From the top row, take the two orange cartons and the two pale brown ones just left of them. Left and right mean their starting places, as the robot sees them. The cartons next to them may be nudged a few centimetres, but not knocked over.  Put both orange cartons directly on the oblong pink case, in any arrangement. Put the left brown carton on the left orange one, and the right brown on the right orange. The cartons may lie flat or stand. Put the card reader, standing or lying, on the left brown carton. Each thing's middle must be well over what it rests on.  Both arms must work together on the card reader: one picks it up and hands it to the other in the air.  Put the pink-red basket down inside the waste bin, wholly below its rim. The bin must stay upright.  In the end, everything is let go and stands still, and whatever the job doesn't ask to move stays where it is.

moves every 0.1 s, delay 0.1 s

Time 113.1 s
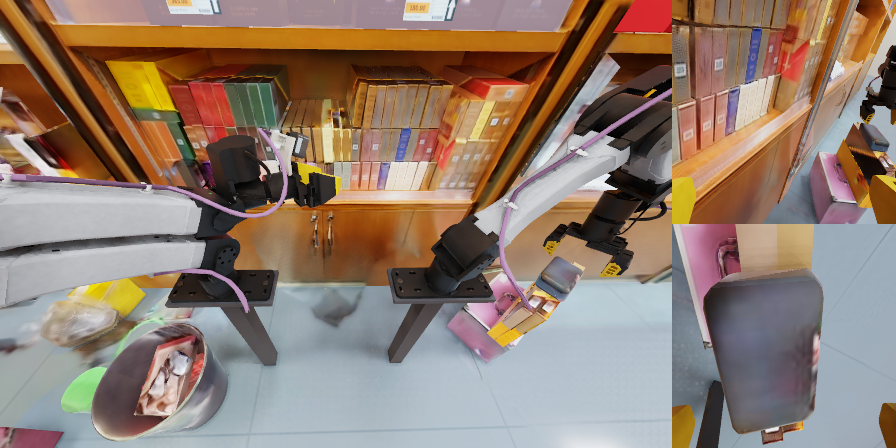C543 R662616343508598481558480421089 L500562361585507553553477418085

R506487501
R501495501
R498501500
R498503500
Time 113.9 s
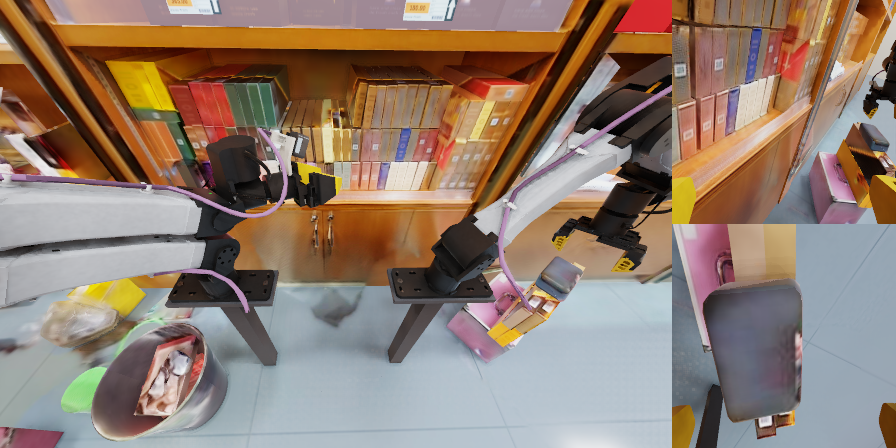C543 R664610342511598483557480421090 L500562361585507553553477418085

R500503500
R499503500
R499503500
R500503500
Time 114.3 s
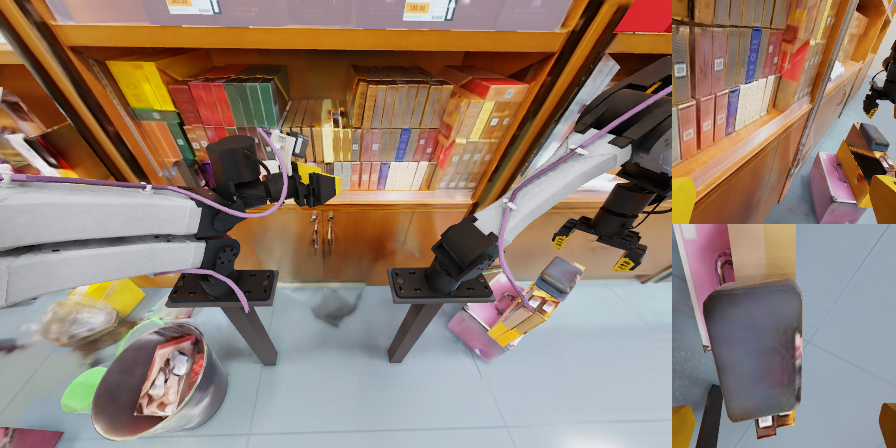C543 R664610342511598483557480421090 L500562361585507553553477418085

R500503500
R500502500
R500502500
R500502500
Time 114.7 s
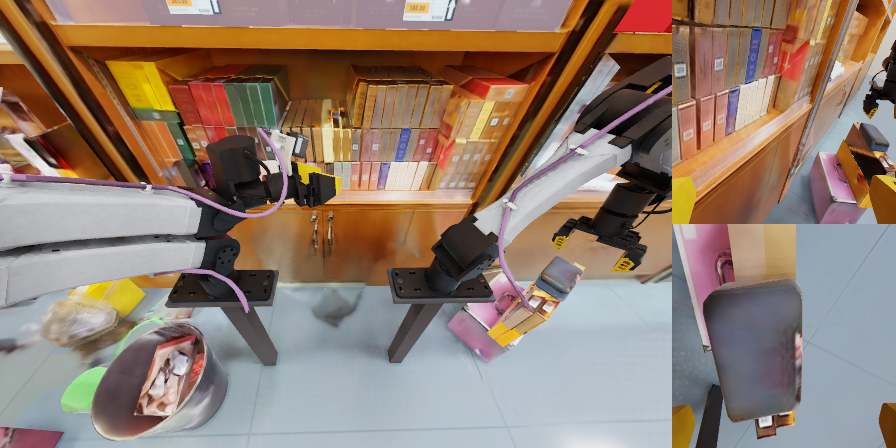C543 R664610343511598483557480421090 L500562361585507553553477418085

R500502500
R500502500
R499502500
R500502500
R500502500
R500502500
done
